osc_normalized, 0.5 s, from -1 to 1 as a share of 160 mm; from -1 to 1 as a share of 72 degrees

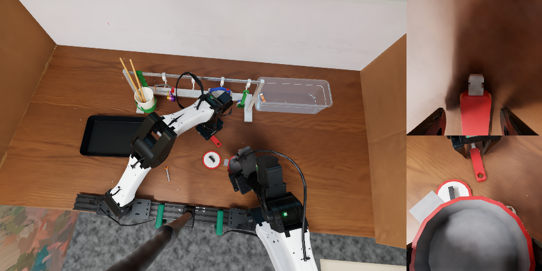R 168 -162 177, 53 36 -77, 56 -83 0, 76. L 340 -52 18, -4 -5 -100, 72 -69 1, 40. Camera 17 -44 871, 34 2 -94, 10 -100 1

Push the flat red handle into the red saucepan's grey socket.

[-0.005, 0.002, 0.023, 0.005, -0.007, 0.000, 0.27, -0.111, 0.011, 0.436, -0.015, -0.022, -0.097, 0.14]
